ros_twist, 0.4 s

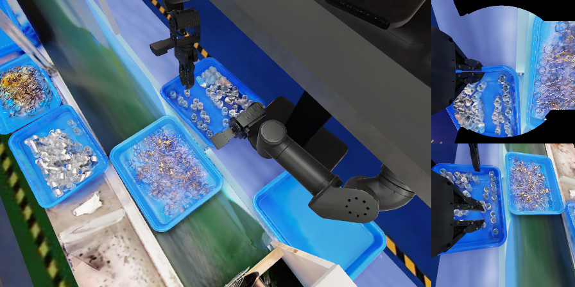R 216 -418 91, 25 18 -95, -9 -97 -21, 26. L 200 -151 22, -9 -29 -95, -8 -95 30, 5. Camera 529 103 866, -27 -29 -92, -74 68 0

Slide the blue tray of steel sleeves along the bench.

right_twist: {linear: {x: 0.000, y: 0.000, z: 0.000}, angular: {x: 0.00, y: 0.00, z: 0.00}}
right_gripper: {position: 0.028}
left_twist: {linear: {x: 0.017, y: 0.093, z: 0.003}, angular: {x: -0.01, y: 0.02, z: -0.02}}
left_gripper: {position: 0.000}
